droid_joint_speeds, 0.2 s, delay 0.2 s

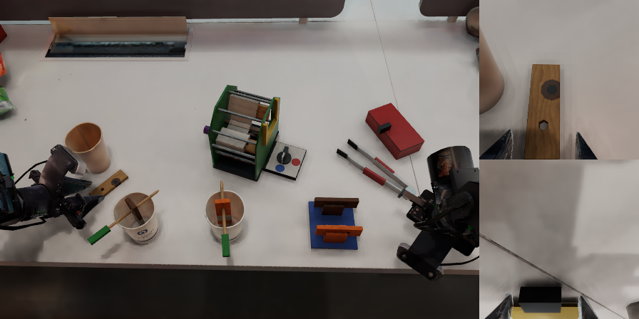R joints 4 94 53 -30 15 -138, 345 -325 19, 31 -25 -92, 64 77 1, 43. L joints 24 106 55 -11 45 54, 402 341 24, 57 -52 -64, -67 -74 1, 41. Camera 8 8 711, 57 5 -82, 4 -100 -4

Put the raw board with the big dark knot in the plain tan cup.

[0.01, -0.01, 0.00, 0.00, 0.00, 0.01, 0.50, -0.02, 0.07, -0.03, 0.11, -0.01, -0.02, 0.52]
